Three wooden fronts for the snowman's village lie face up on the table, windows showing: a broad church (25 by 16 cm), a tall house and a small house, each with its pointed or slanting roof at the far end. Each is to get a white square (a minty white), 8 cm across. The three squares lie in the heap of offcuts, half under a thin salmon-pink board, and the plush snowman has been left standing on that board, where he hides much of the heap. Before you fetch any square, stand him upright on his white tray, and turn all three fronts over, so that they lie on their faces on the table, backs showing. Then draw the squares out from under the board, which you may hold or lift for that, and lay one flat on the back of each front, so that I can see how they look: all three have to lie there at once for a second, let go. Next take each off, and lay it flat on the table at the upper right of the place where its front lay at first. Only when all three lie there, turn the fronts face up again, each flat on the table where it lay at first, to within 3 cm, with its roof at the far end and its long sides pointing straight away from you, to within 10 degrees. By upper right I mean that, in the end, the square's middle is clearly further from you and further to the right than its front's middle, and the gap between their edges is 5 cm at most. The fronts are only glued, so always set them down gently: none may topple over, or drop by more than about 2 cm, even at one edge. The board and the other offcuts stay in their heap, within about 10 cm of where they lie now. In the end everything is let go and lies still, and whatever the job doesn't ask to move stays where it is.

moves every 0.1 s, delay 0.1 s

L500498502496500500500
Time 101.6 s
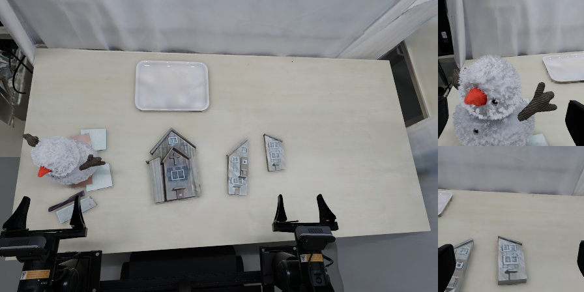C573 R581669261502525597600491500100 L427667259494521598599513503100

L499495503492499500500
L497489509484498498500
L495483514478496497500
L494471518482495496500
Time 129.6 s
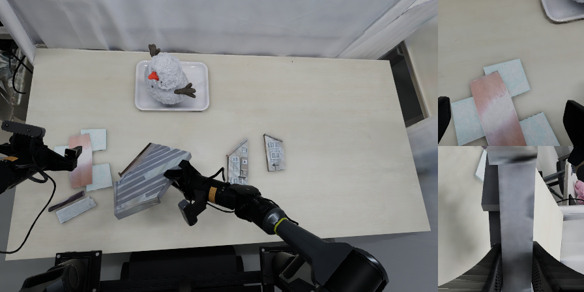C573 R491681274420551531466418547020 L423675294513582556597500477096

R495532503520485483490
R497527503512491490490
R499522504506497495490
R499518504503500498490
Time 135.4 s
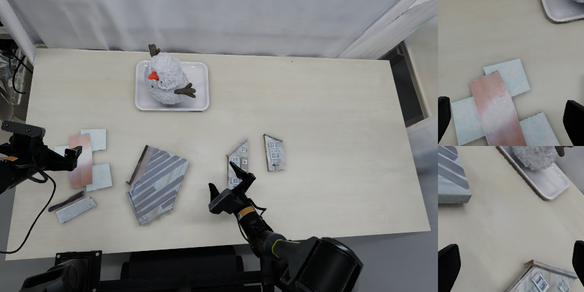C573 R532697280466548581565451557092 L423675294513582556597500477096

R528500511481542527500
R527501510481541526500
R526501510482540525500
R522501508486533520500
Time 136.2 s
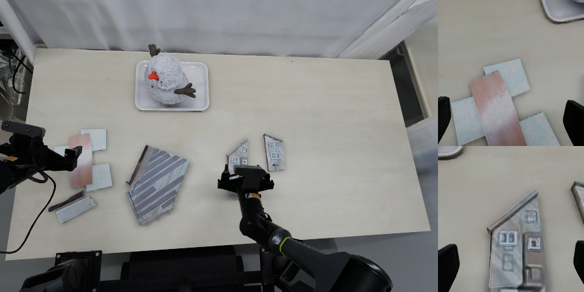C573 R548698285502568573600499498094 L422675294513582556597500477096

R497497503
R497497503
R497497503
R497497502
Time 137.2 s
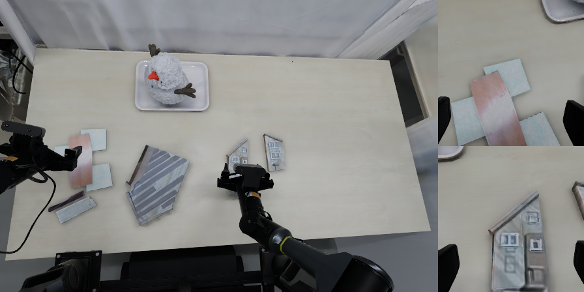C573 R547697286502568573600500498094 L422675294513582556597500477096

R503525514
R504536518
R504538520
R503535521
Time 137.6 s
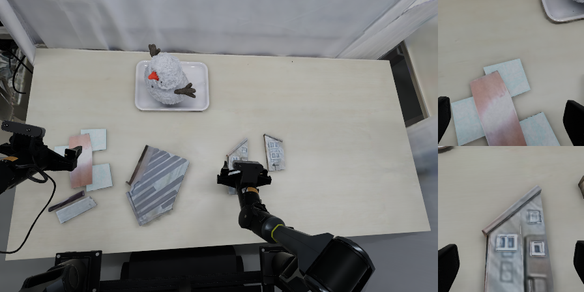C573 R548708291502569572600499498094 L422675294513582556597500477096

R502529518
R501524515
R501517510
R501512507
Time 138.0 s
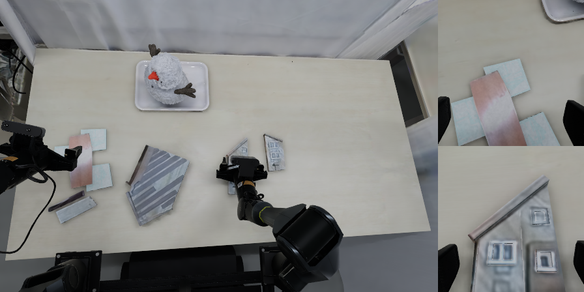C573 R549716295501569572600499498094 L422675294513582556597500477096

R501507504501500500494
R502503503501500500494
R502502502
R502501501
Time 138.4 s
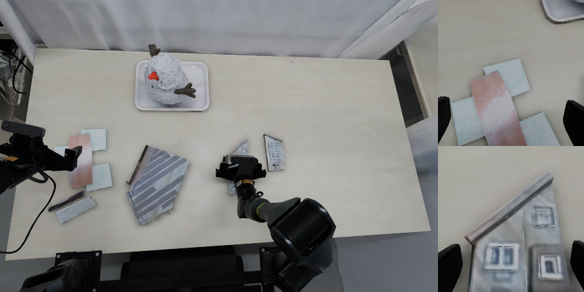C573 R549718296501569572600500499088 L422675294513582556597500477096

R502501501
R502501501
R502502500501501500491
R501501500501501500491
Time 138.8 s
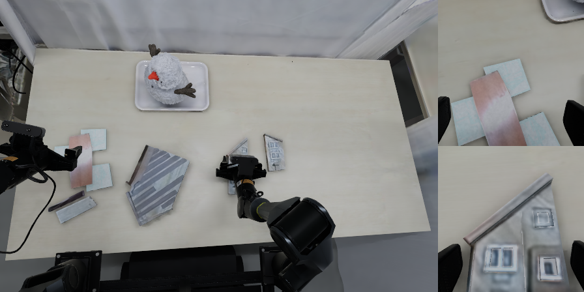C573 R549718296501569573600500499086 L422675294513582556597500477096

hold
hold
hold
hold
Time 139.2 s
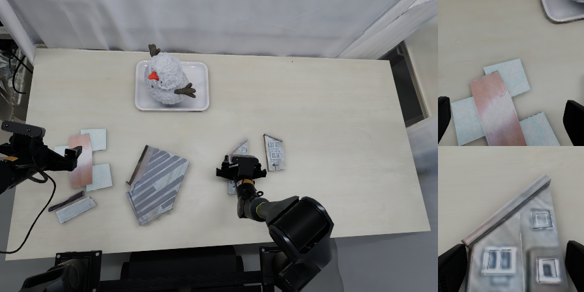C573 R549718297501568573600500498080 L422675294513582556597500477096

R501501499499500500460
R501501499499500500460
R500501499499500500460
R500501499499500500460
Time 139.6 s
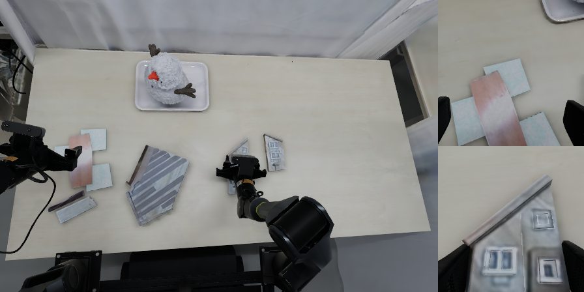C573 R549718297501568573600500498071 L422675294513582556597500477096

R500501499499500500460
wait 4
R500494499 L509498499496497495500
R500488499 L518495498493494489500
R496474500500502505490 L540488497485486478500
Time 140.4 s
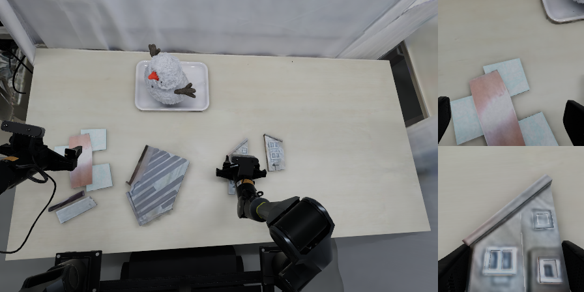C573 R549717296501569572600500498071 L423674293513582555598498480096

R492461502501504510490 L558483496478481468500
R482452505499511524490 L571481494472476461500
R472450507496516535490 L576480492468474458500
R464452509491520544490 L580479492467472456500
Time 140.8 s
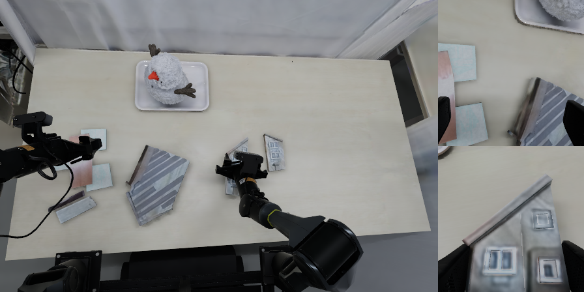C573 R545707296495571570598516490071 L441669293531585542593463505096

R460454509488522549490 L582477492467472455500
R458455508480522553490 L582475493467472455500
R457454507474520555490 L582474494468473455500
R456452508475518551490 L580473495469474456500
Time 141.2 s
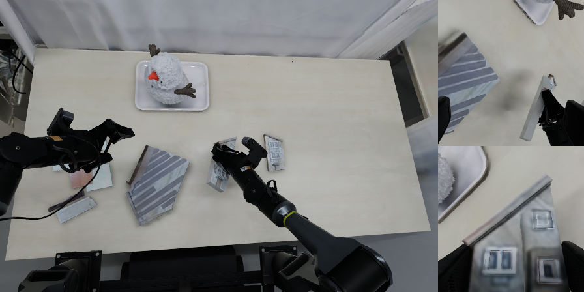C573 R532694298471575560571559461071 L466661291560575529557435550096

R455450507477518546490 L578473496469474456500
R456451507476514543490 L562479498474478465500
R456450507473511543490 L547485500480482473500
R464458507476508536490 L526492501488490485500
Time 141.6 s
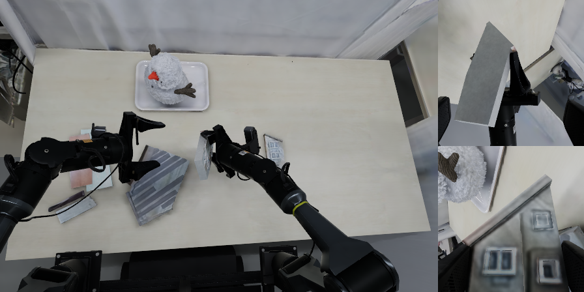C573 R517680300443568546526568431071 L490653290581552529510440579096

R472469504480505528490 L513497502494495492500
R485483503488503516490 L506500501497499497500
R493491503494502508490 L504502500
R498494504498501503490 L504502499
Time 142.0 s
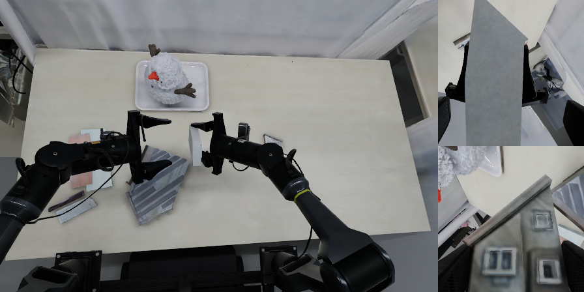C573 R509671300428559536504556417071 L493651291583546532499445583096

R499495504 L504502499
R500495504 L503501499
R500495504
R500496503
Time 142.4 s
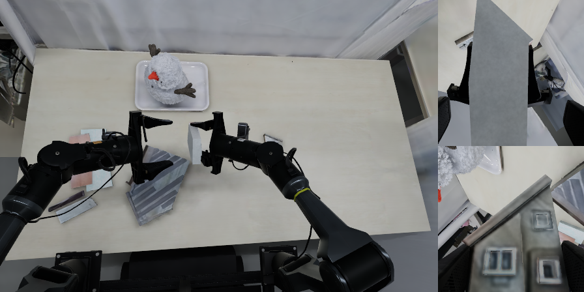C573 R509671301427558536502554416071 L494652291583546531499445584096

R500498502
hold
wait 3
L506503500
L513506500
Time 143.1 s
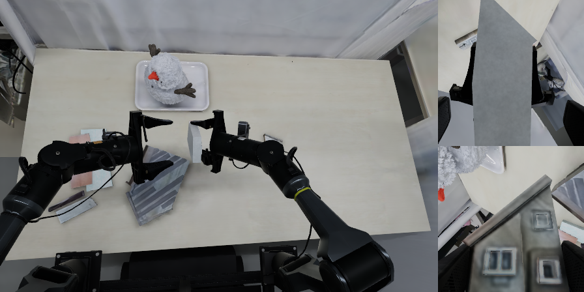C573 R509670301427558536502555416071 L495652291583546531499446584096

L522510502
L528514505
L527514508
L524512510
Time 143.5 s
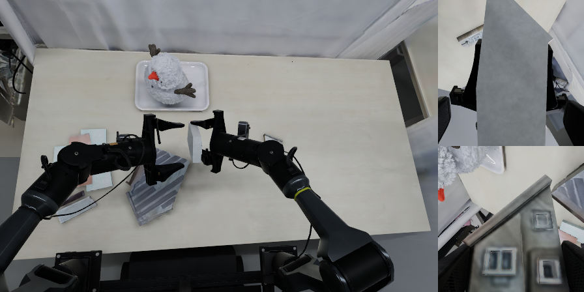C573 R509670301427558536502555416071 L502656290583547529499448585096

L517507510503498500500
L512504509503498500500
L506500507503499500490
L502498505502499501490
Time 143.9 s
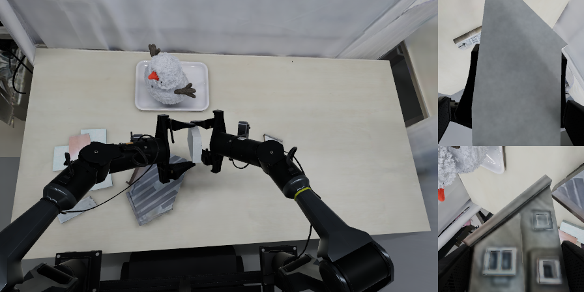C573 R509670301427558536502555416071 L508660292583546531498448585094

L500498504502500501495
L500498503
L499499502
L499499502
